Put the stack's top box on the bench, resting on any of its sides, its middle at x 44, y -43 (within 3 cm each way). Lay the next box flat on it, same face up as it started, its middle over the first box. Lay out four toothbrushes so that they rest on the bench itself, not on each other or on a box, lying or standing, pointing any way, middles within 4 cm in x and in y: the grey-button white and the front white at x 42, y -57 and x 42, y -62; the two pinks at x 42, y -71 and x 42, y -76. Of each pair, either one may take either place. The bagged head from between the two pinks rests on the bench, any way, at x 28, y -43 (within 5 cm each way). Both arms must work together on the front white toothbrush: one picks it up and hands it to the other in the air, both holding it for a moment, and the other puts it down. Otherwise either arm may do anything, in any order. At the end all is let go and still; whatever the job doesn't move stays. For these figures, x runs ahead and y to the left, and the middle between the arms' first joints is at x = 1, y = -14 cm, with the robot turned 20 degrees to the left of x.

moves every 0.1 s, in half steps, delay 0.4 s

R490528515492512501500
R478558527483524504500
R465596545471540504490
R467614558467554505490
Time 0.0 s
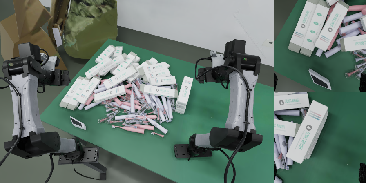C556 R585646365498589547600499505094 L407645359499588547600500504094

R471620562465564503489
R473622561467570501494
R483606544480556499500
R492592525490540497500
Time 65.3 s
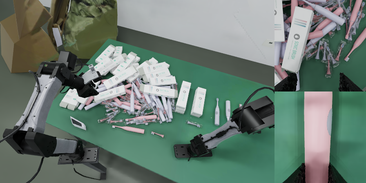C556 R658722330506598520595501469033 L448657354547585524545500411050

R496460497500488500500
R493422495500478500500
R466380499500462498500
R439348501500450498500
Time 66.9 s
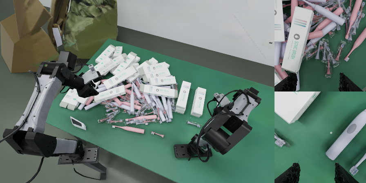C556 R609697340496598521593496537042 L448657354547585524545500411050

R341508465493474503500
R352508462494478501500
R356510463496480499500
R357512467500482500500
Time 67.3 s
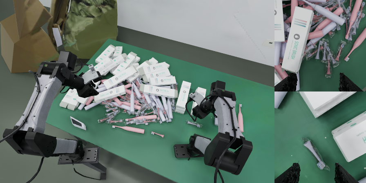C556 R579696342489598519577497564042 L448657354547585524545500411050

R356512475502482500500
R353508484506482503500
R341498493509480507500
R333490498510476512500
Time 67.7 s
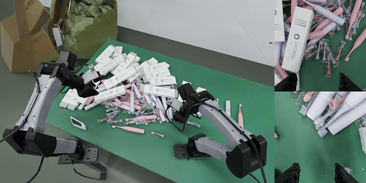C556 R551698335485598510557501582042 L448657354547585524545500411050

R329492497510472514500
R329498493508470513500
R351504494508472511500
R369508497506474511500
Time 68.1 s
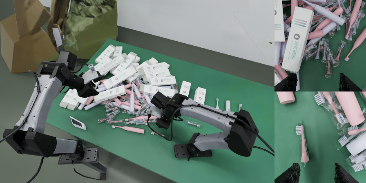C556 R529703328488599503540502592042 L448657354547585524545500411050

R417500502506484511500
R451490505504490511500
R477484505505494509500
R481482503505494509500
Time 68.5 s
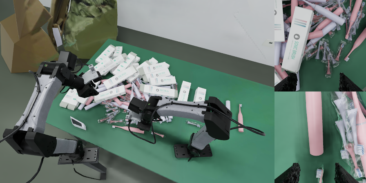C556 R504706325486599501523502597042 L448657354547585524545500411050

R481482503505494509500
R481482503505494509500
R484482502503496507500
R488486502503496505500
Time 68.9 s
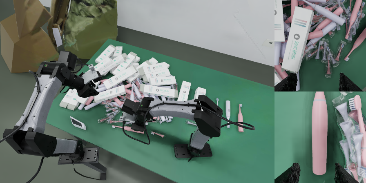C556 R498708326485599501519501598042 L448657354547585524545500411050

R494490501
R500496500
hold
hold
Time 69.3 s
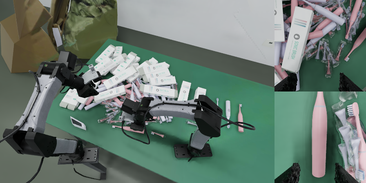C556 R496706326483598502518501598042 L448657354547585524545500411050

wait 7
R502522500
R502548500500502502500
R502574500
R506596499
R502592502
R500588502
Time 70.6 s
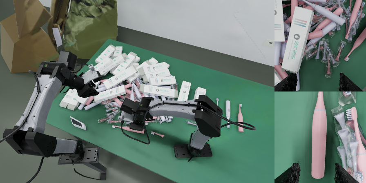C556 R495706326481598503517500599042 L448657354547585524545500411050

R502566500
R502546498
R507534497497502495500
R511534496495502493500
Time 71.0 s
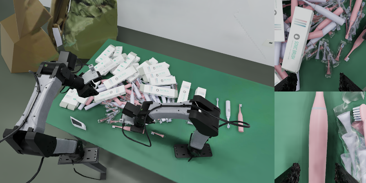C556 R496715326480598504517499599042 L448657354547585524545500411050

R515536494495502491500
R515536494495502491500
R515530494495502491500
R511520496497502495500
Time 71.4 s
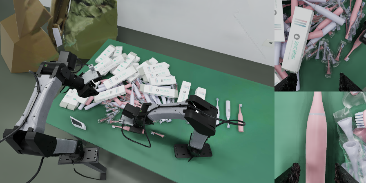C556 R494718327478597505517499599042 L448657354547585524545500411050

R504508499
hold
hold
hold
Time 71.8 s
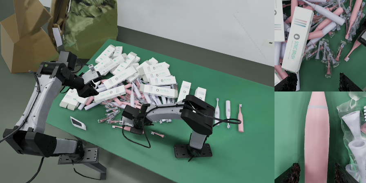C556 R495722327481598504517499599042 L448657354547585524545500411050

hold
R502500500498502500460
R502500500498500500460
R502500500500500498477
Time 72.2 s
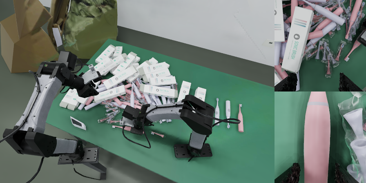C556 R496723326481598504517499599042 L448657354547585524545500411050

R502500500500500498477
R500500500500500498477
R502466500
R500432498
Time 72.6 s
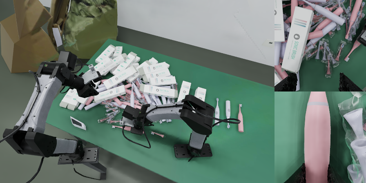C556 R496723326481598504517500599024 L448657354547585524545500411050

R502388502
R499352504
R539344510503510507490
R585358512501520504490
R643406519498532498490
R669444521497540495490
R685476517497542492490
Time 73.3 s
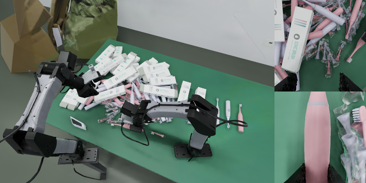C556 R495710327481598503517500598024 L448657354547585524545500411050

R684486515497542493490
R676484516499540496490
R669484517500536498490
R668486513500532498490
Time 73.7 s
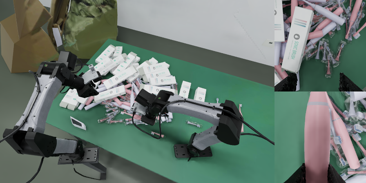C556 R514696332479597508535500594024 L448657354547585524545500411050

R663488508498526498490
R660490501496522499490
R652492496496518501490
R647496491497516504490
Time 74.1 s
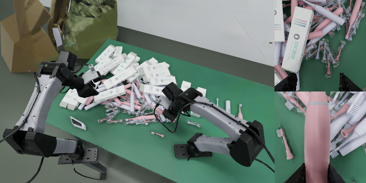C556 R544694338484598514562498578024 L448657354547585524545500411050

R641494492501512504490
R638494494503512505490
R641488501506512503490
R647486505510514501490
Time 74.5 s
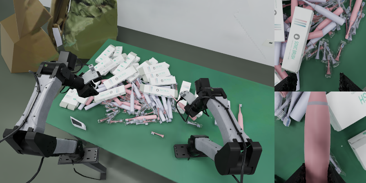C556 R574693342491598517582498557024 L448657354547585524545500411050

R650488508512516500490
R655490505515520496490
R659492503515522494490
R663492502513526492490
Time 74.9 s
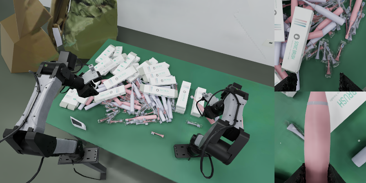C556 R600696338492599513592502538024 L448657354547585524545500411050

R665492502513528494490
R668494500511530494490
R668494498511532494490
R664504496509536493490
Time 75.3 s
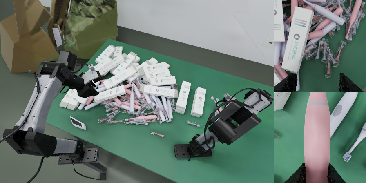C556 R626698336493599515598504519024 L448657354547585524545500411050

R659514493509542495490
R626548494508544497490
R598576496508546497490
R555582500507536497490
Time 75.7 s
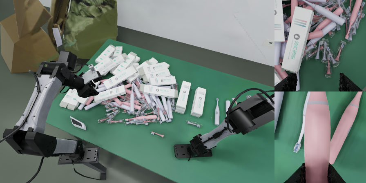C556 R654700334498599517600501501024 L448657354547585524545500411050

R536576505507528495490
R519564505507518495490
R518554505505510495490
R518534505505506495490
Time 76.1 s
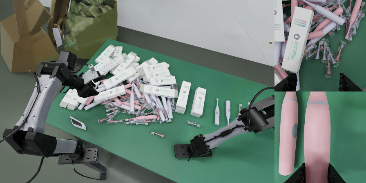C556 R673710331503598518598501479024 L448657354547585524545500411050

R514516504505504497490
R510504503
R506502503
R506502503
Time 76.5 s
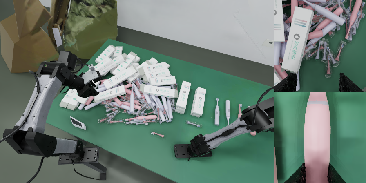C556 R674721331505598518596501471024 L448657354547585524545500411050

R504502503
R504502503
hold
hold
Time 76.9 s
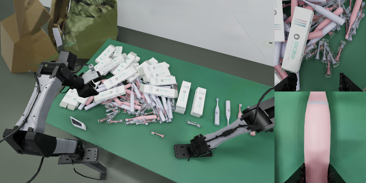C556 R675722332505598518595500470024 L448657354547585524545500411050

hold
hold
R500500500502500500521
R500502500502500500521
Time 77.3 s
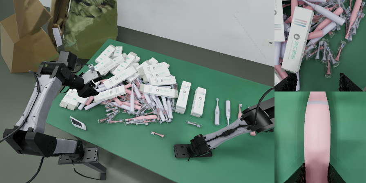C556 R675722332506598519595500469024 L448657354547585524545500411050

R500502500500498500518
hold
R498496500
R498496500
R498454500502498498500
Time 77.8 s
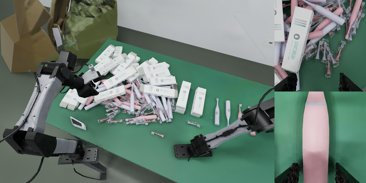C556 R676723332506598520595500469043 L448657354547585524545500411050

R498414500504498499500
R489362506509500495500
R482316514513500492500
R456308522516498490500
R435326531515498492500
R405366539514500500500
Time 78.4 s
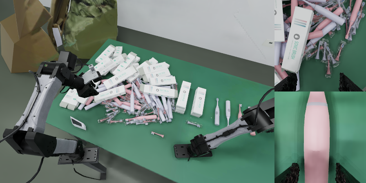C556 R676720332505598521595502469043 L448657354547585524545500411050

R392394549512500504500
R383410556512500504500
R379420553512502504500
R412442534508504503500
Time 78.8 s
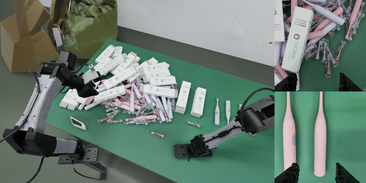C556 R673696334512595528595497469043 L448657354547585524545500411050

R447462516506504503500
R471482502502504502500
R478490499
R480490499
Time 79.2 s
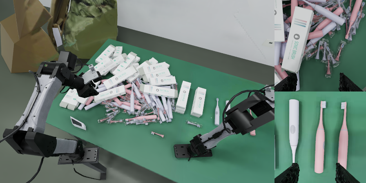C556 R659683343512594533596498471043 L448657354547585524545500411050

R482488499
R484486500
R488486500
R492490501
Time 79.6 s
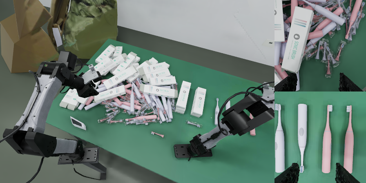C556 R656681344512593534595499470043 L448657354547585524545500411050

R496498499
hold
hold
hold
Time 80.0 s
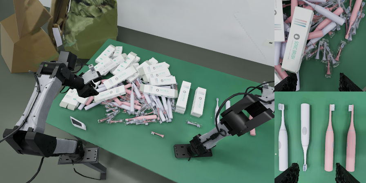C556 R654679344512593534595499469043 L448657354547585524545500411050

hold
hold
hold
hold
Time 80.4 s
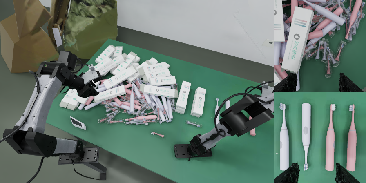C556 R653679344511593534595500469043 L448657354547585524545500411050

hold
hold
hold
hold
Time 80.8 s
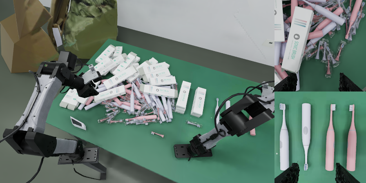C556 R653679344511593534595500469043 L448657354547585524545500411050

hold
hold
hold
hold
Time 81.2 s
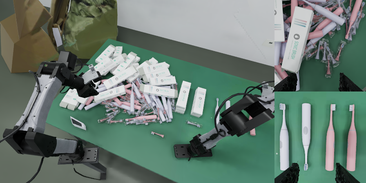C556 R653679344511593534595500469043 L448657354547585524545500411050

done
